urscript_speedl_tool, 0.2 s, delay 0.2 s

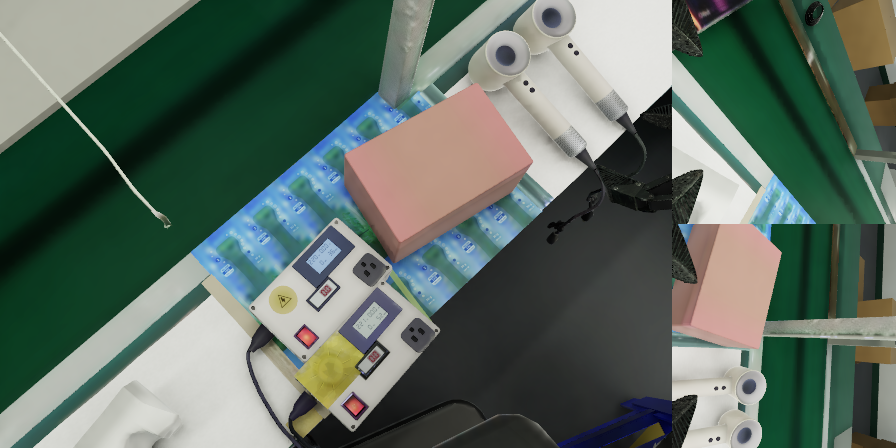R 359 864 376, -59 58 56, 68 -2 74, 95. L -414 891 -54, -3 57 82, 100 4 1, 95. Camera 1142, 0 96 29, 100 0 0

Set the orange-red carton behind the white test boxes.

speedl(in_tool([0.000, 0.000, 0.000, 0.00, 0.00, 0.00]), a=5) # right
rq_move(0) # right
speedl(in_tool([0.085, 0.060, 0.249, -0.10, 0.21, 0.45]), a=5) # left
rq_move(0) # left
